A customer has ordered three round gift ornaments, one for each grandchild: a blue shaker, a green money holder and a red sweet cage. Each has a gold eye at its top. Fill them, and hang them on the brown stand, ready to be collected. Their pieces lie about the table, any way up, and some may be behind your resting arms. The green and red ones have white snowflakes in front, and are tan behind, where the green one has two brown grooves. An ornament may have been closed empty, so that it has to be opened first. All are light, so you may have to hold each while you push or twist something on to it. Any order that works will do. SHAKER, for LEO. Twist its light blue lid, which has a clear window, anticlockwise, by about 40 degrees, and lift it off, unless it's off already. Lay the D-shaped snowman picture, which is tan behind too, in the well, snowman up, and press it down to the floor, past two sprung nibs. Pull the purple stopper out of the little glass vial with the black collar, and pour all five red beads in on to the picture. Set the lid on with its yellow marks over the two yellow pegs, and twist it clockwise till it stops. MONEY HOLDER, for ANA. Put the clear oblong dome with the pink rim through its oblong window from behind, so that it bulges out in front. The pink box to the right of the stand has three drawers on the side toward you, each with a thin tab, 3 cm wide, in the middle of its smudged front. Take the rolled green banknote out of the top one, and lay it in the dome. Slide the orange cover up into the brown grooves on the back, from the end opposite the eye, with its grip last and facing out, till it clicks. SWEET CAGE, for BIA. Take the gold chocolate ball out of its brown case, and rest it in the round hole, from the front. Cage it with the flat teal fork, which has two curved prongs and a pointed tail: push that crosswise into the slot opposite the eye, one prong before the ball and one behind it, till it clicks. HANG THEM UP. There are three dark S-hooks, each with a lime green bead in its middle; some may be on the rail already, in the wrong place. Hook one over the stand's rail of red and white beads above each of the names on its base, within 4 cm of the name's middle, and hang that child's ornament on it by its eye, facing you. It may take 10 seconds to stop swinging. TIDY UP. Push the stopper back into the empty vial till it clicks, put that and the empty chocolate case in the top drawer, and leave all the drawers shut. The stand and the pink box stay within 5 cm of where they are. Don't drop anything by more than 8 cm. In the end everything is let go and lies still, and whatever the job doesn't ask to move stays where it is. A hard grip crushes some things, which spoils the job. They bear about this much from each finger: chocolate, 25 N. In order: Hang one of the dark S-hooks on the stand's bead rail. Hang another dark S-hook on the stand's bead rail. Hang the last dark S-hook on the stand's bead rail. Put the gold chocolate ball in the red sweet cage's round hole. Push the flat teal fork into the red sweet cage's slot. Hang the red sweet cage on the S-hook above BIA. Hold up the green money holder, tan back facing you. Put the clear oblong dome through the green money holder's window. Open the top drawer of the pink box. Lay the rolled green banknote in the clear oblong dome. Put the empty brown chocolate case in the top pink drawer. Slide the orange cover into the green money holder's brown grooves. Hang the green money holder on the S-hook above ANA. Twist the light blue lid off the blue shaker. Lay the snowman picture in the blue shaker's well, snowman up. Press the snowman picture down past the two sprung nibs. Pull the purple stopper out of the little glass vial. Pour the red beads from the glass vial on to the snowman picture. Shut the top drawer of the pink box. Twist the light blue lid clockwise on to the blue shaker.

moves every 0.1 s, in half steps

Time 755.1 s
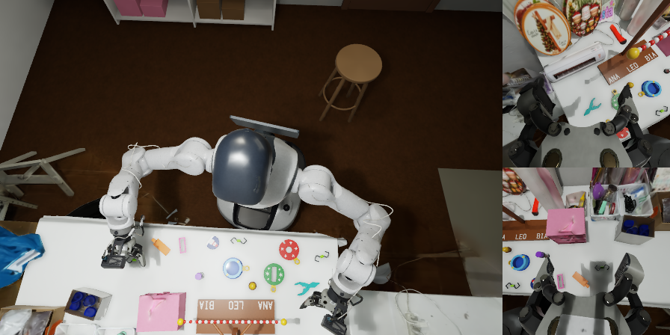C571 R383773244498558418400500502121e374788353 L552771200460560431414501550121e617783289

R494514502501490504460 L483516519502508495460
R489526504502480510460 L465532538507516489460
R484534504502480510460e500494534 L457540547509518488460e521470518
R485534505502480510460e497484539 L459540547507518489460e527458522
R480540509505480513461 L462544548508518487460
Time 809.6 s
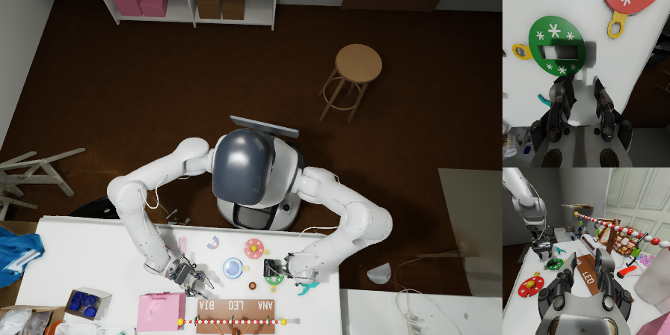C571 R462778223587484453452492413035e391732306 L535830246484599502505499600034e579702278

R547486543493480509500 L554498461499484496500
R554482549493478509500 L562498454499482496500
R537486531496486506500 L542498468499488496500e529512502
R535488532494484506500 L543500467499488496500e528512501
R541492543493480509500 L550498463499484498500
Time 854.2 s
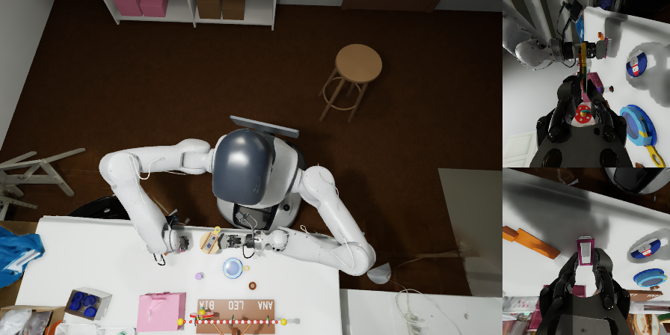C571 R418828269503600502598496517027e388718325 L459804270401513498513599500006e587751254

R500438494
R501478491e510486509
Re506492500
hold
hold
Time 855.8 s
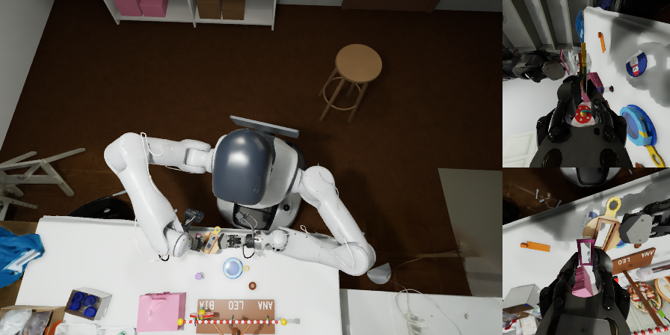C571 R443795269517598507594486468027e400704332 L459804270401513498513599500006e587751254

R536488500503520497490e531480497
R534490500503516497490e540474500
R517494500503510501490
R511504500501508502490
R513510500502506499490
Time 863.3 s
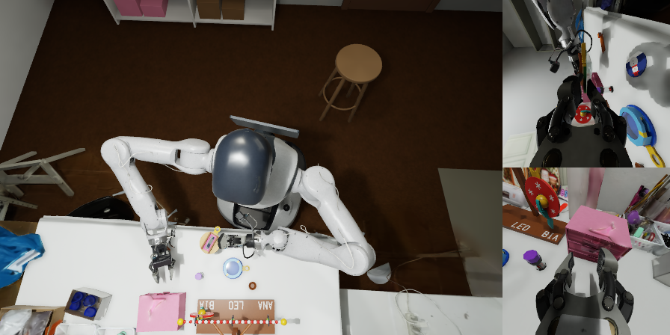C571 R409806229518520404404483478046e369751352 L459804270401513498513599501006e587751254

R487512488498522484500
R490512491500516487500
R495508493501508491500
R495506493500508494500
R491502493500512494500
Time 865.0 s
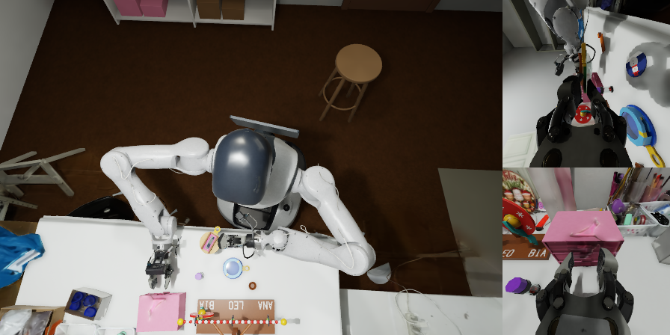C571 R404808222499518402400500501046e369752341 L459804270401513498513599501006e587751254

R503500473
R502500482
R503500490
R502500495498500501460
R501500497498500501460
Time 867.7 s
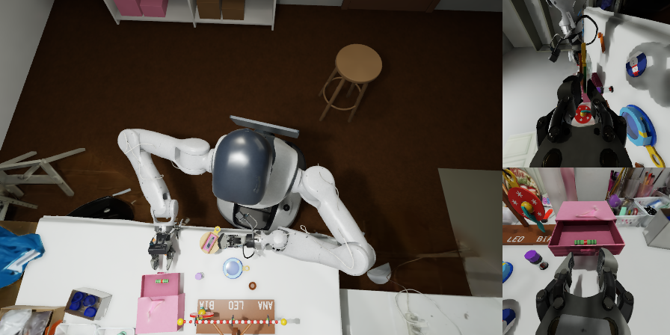C571 R404808241499517402400499501045e373774373 L459804270401513498513599501006e587751254

R502494510
R502492516
R498492518
R498494513
R498494511
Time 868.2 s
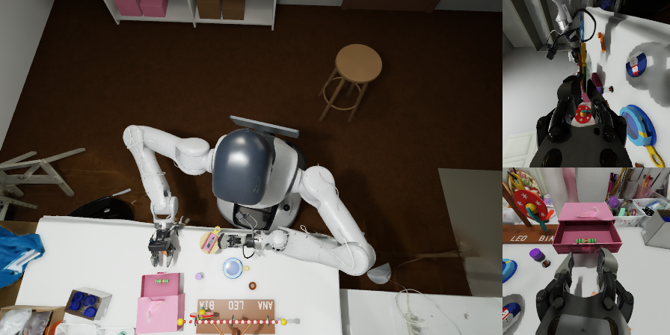C571 R404807244499517402400499500045e377778379 L459804270401513498513599501006e587751254

R498494511
R498494511
R500496513
R501498508
hold
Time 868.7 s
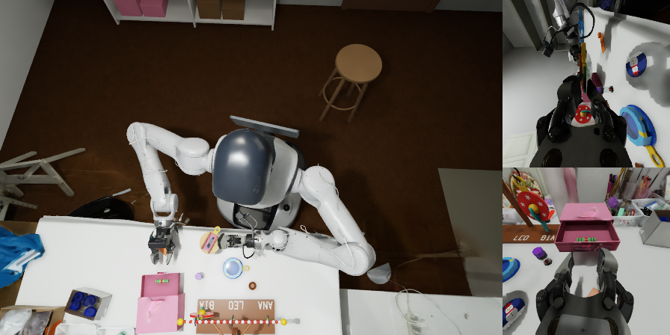C571 R404805246499517402400499501045e379779383 L459804270401513498513599501006e587751254

hold
hold
hold
R500492494515498499515
R500482487530498500515
R500462481531498504508
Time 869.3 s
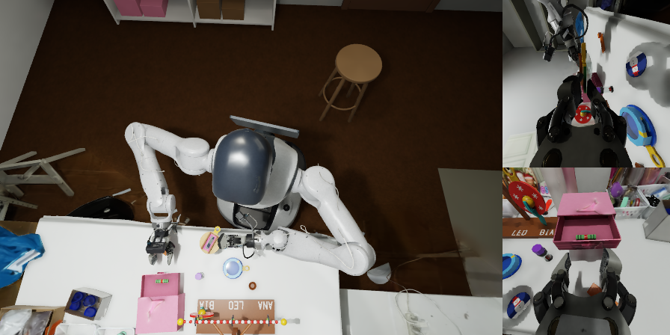C571 R404805245500533406400500500059e377777379 L459804270401513498513599501006e587751254

R501460478531498504500
R502460476531496504500
R500462477531496504500
R496464478533498503500
R496468478533498503500
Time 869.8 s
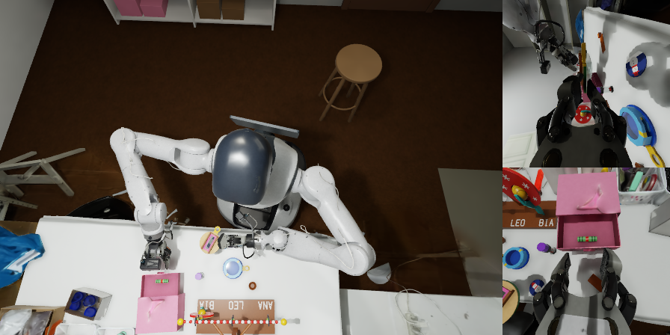C571 R404800242503563422400501498060e370762363 L459804270401513498513599501006e587751254

R498472475532498506500
R498476475534498505500
R498480477534498505500
R496482478534498505500
R499490479535498502500
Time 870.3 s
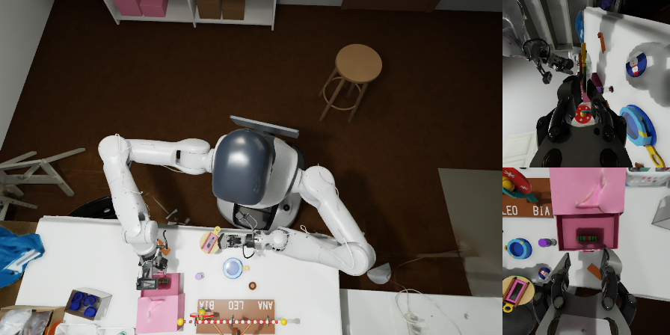C571 R404796238503584446400501496060e372741344 L459804270401513498513599501006e587751254

R498494477535498502500
R499500479535498502500
R499504479535498502500
R499508479535498502500
R499508479535498502500
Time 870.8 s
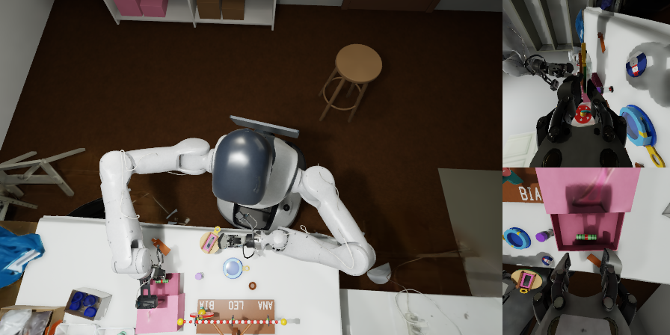C571 R404797235503597477400502495060e381729325 L459804270401513498513599501006e587751254

R501508480533498503500
R502508482529500502500e557476428
R503508484524500502500e553480441
R495506487520500503500
R498508488520500501500
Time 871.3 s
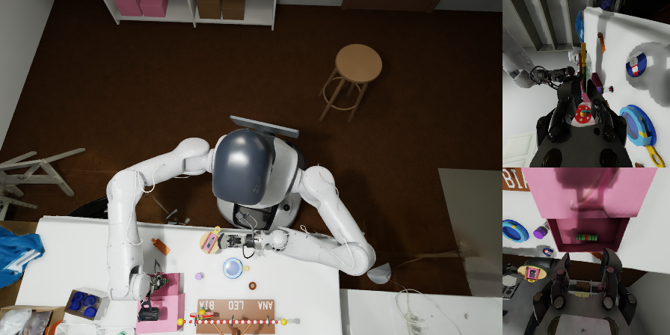C571 R404798232503600501400503494060e393726309 L459804270401513498513599501006e587751254

R500510487522500503500
R500508489516500503500e551496454
R502504493507500502500e530490478
R495498498
R497496499
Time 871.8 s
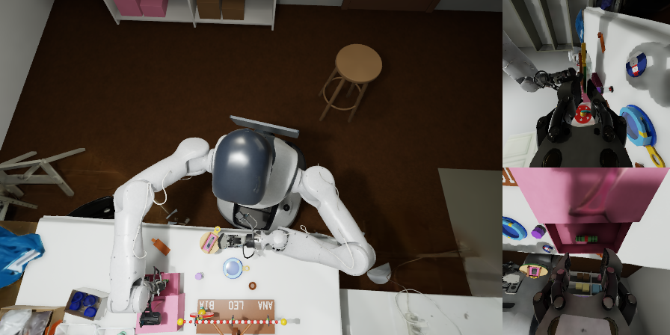C571 R404800231503599510400503494060e400727301 L459804270401513498513599501006e587751254

hold
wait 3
R502524499
R503548501499500503500
R502554506
R500544506e507498495
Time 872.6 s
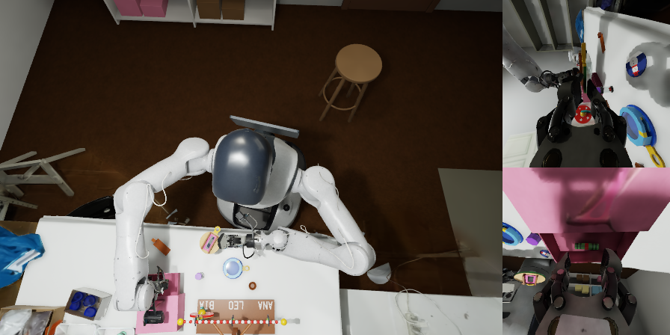C571 R404807231502600509400503494060e399728301 L459804270401513498513599501006e587751254

R499538504e511496494
R495532504
R499520503
R501514502
R501508502500500500460
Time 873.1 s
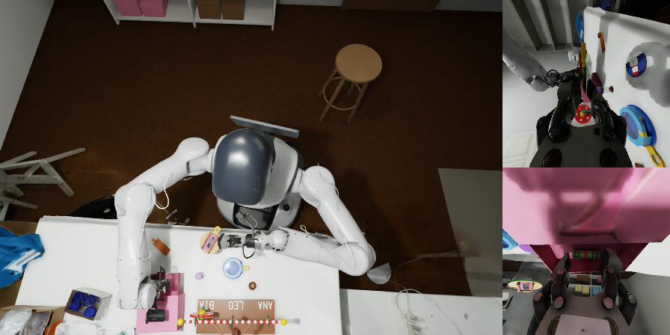C571 R404812231502600509400502494054e401728300 L459804270401513498513599501006e587751254

R500506500500500500460e508492499
R498502501500502500460e510492498
R498502501501500502460
R498502501501500502460
R500454500
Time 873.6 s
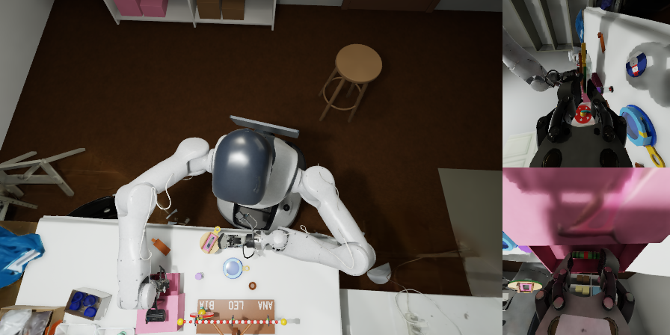C571 R404811232501599510400502495049e402726300 L459804270401513498513599501006e587751254

R501404502
R502424493
R502472493
hold
hold
R524488515496488495490 L490508484502510499495
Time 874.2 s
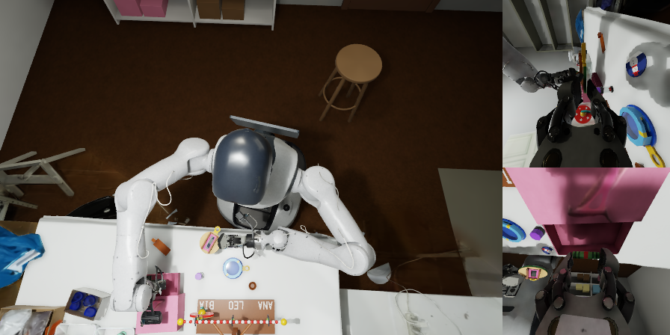C571 R405801232501600509400502493049e403722303 L459804270401513500513599501006e586751253

R547478530492478490490 L480516469501520497495
R547474530490478491490 L479516461499516496495
R548478532490478491490e497460544 L478514463499518498495
R556482537490474489490e499460545 L476516464501522497495
R544486533492478495490 L480516463499518498495
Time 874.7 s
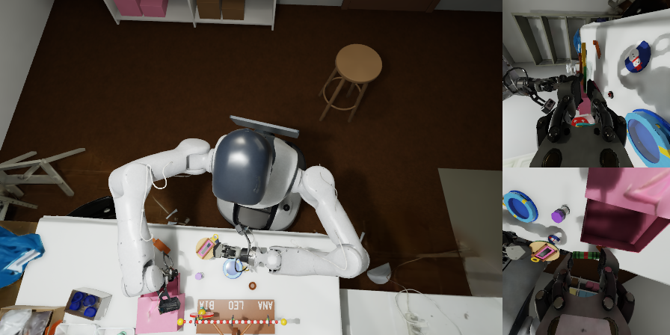C571 R418796240509600503405509472049e400714313 L454808262403516518516599499006e580750251

R546498532493480492490 L479516465499518498495
R553508536490476491490 L476518462501522497495
R548508534492478490490 L478516463501518497495
R546516532492478490490 L479516465499516498495
R545526531491480493490 L479516471501518497495
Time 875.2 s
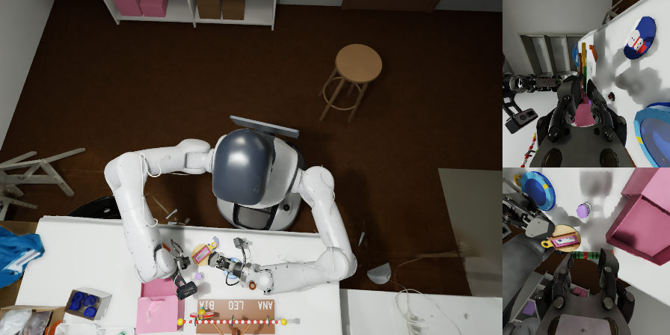C571 R430800248516599497413513453049e397712320 L449813254408518536518598497006e570754249

R543528531493482492490e492498513 L480514469501516497495
R531518521495486493490 L486510478499510498495
R517520513499492496490 L491506488
R515522507499494498490 Le503512501
R514524510499494498490 Le504510501
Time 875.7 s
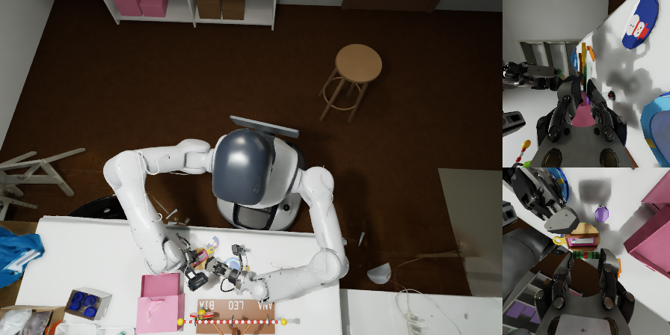C571 R437805252520598496419515444049e396712321 L447814251411519542519598496006e565757248

R512520509
R509516507499496498490
R508514504
R508512504
R505512502499498498490
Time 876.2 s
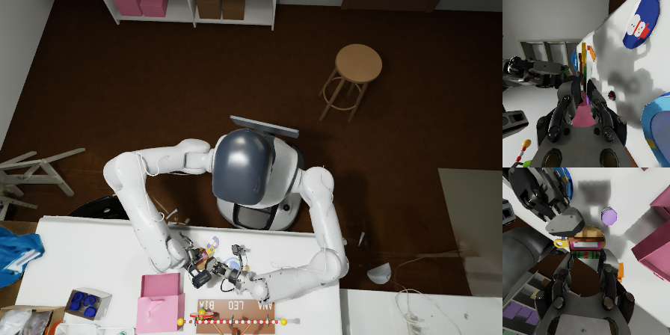C571 R440809253522598496421515441049e396713320 L447814251411519542519598496006e565757248

R505512502
R506512504
R503508503
hold
hold
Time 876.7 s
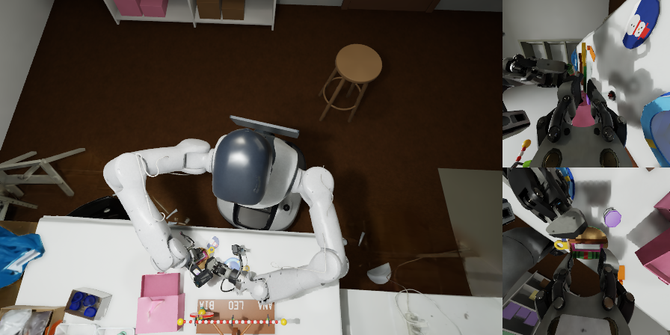C571 R441810253522597496421515441049e395714320 L447814251411519542519598496006e565757248

hold
R500510500499498498490
R502518499
R501520502
R500518500499500498490
R500512500
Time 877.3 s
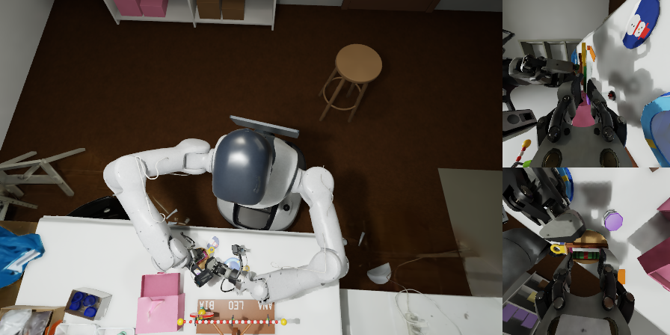C571 R441814253524597495422516440049e395715318 L447814251411519542519598496006e565757248

R500508500
R500504500499500498514
R500502500499500498508
R500500500500500500505
hold
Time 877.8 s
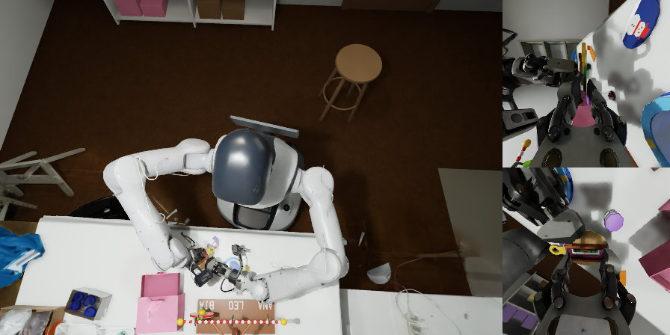C571 R441815253524597495422516440057e394715319 L447814251411519542519598496006e565757248

hold
hold
R492470503
R486442503
R490454495
R498482494
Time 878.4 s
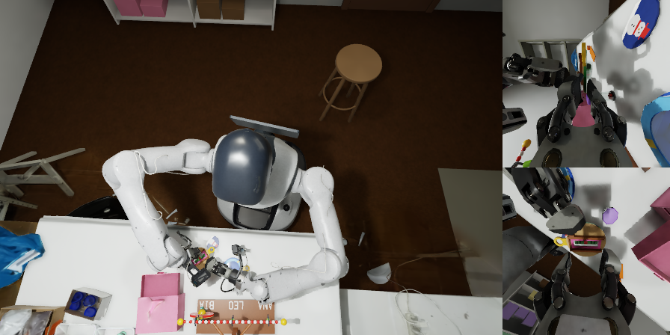C571 R439808254524597495422516440057e394714322 L447814251411519542519598496006e566757248

hold
hold
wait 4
L531496497500496500495
L559492493500492500495
L572492489500490500495
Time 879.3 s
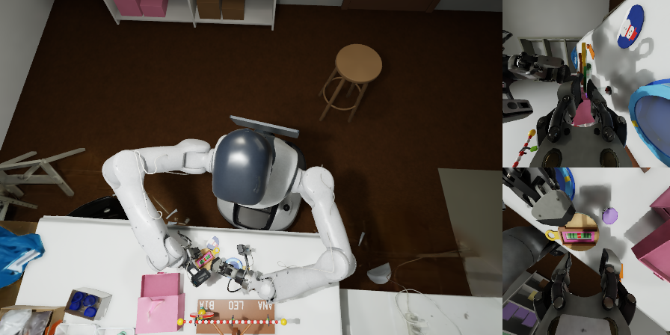C571 R439808254524597495422516440057e394713322 L454813250410519538519598497006e573756249

L547494494500494500495
L547494494500494500495
L560492495500492500495
L571494491500488500495
L545494496500492500495e551500522
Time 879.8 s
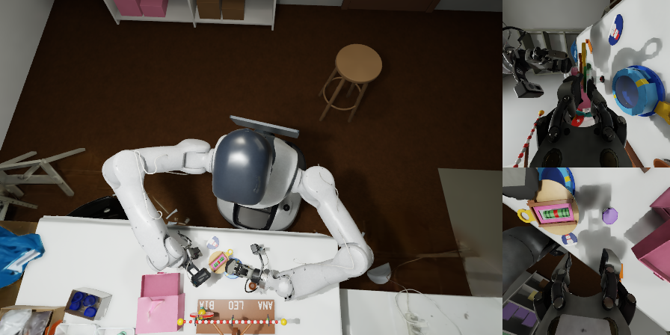C571 R439808254524597495422516440057e394713322 L469812248407519532520598498006e587752254

L547494494500494500495e549504525
L559488493501492502495
L571492491501490502495
L545494496500494500495
R523508487498506501489 L547494494500494500495
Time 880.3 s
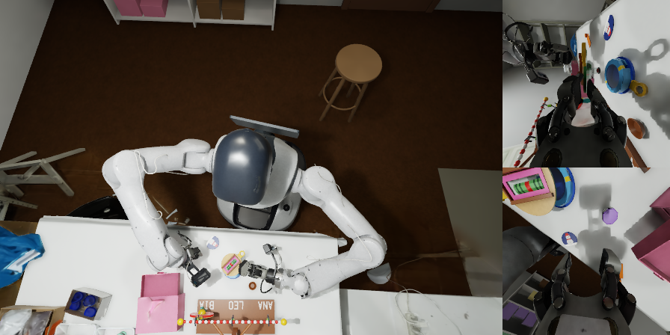C571 R440808253524597494421516441054e395713321 L483810246405519526519598500006e600752262

R549516476497510503489 L559490493500492500495
R561522474497508503494 L571492489500490500495
R541518483497504503500 L545494496500494500495
R539518484497506503500 L547494494500492500495
R551520477497510503500 L560490495500492500495
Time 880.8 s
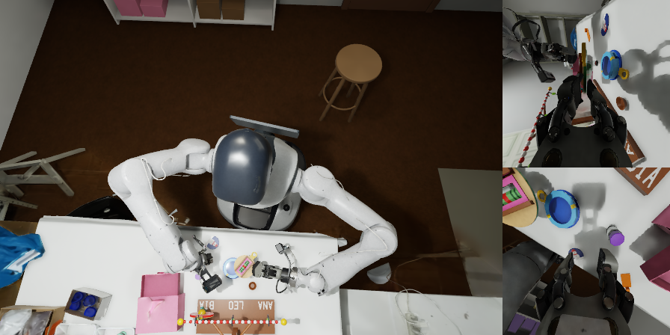C571 R452811247521597489416512447046e402713313 L498809244404519519519598501006e611752272

R561524474498510505500 L571492491500490500495
R540518481499506504500 L545494494501494502495e533512543
R543518483499504503500 L545494494501492502495e531514544
R552520473497510503500 L561492491500490500495
R563524473495510504500 L571492489500490500495
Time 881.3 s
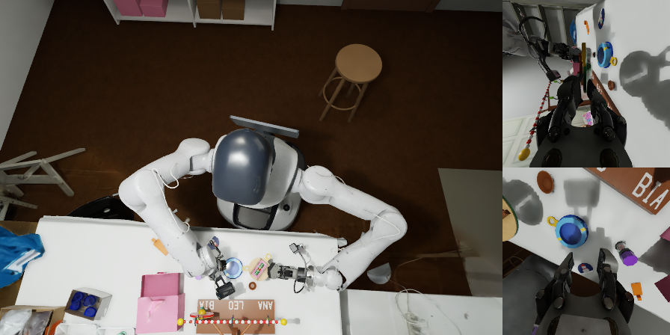C571 R465816241518597484411509454046e411714304 L513807242403519512519598503006e620754285

R541518483497504503500 L544492493498494501495
R541518485499504503500 L546494492500492500495
R553520475497510503500 L561492493500492500495
R564524472495510504500 L572492489498490501495
R543518483497506503500e528522471 L545492490498492501495
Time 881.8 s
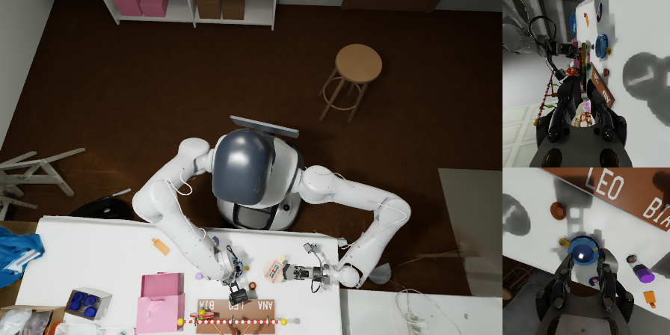C571 R477820235514597480408505461046e422717296 L528806240402519505519598504006e626756297

R543518484499504503500e528524473 L545492490500492500495
R553520477497510503500 L559490492500492500495
R561522474497510503500 L567492486498488501495
R543518484 L548494491498492501495
R535516485499504503500 L538494493500494500495
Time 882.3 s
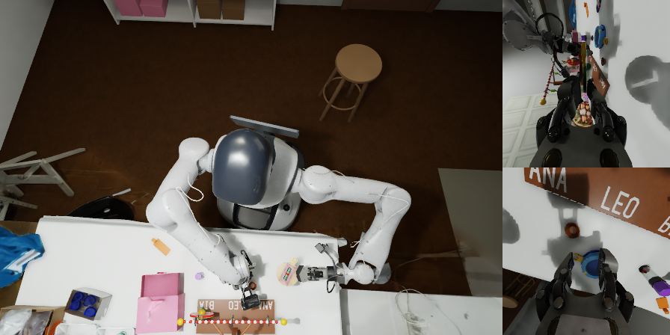C571 R488824230510597477406502467046e431722290 L541804238402519499519598505006e628758307

R533514484497506503500 L536494493
R534514488496504501500 L535494492498494501495
R526512491498504501500 L528494494
R521510493 L522496496e500490506
R516508492499502503500 L518498496500498500495e501490502
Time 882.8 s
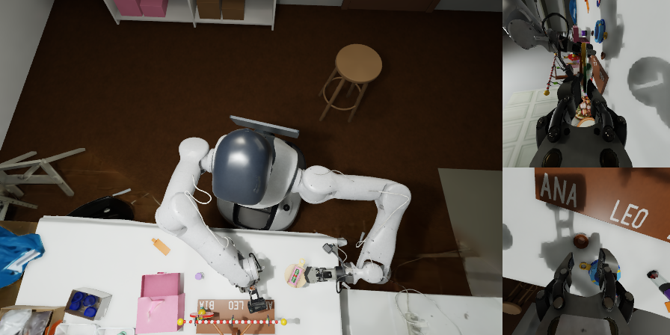C571 R494826227508597475404501471046e437726288 L548803237402518496518598505006e629758310

R513506495 L513502500
R512506498500502500500e501518491 L510498498500498500495
R511506496e498520490 L512498498
R511506496500504500500 L512498498500498500495
R511506494 L512498498
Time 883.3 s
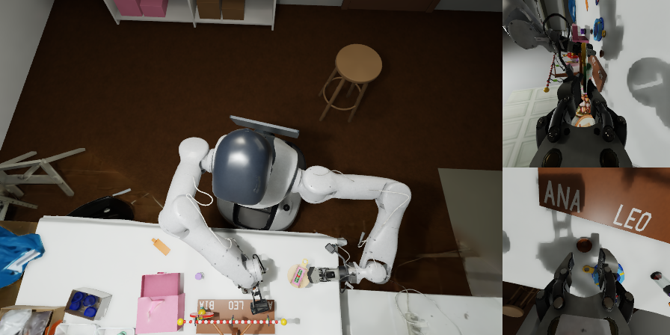C571 R497827226507596474404500473046e438728286 L551803237402519494519598506006e629758311

R510506498 L508498497
R504504499
hold
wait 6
R499520498
R499538498
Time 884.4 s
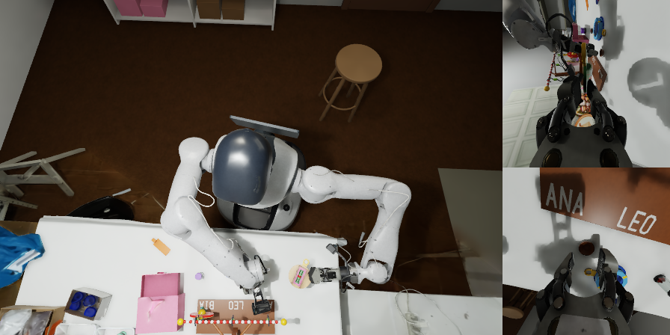C571 R498829225507596474404500473046e439730285 L552803236402519494518598506006e629758311

R500540500
R500532500
R499518498
R500510500e491520493
R501504497500500500460e492516495
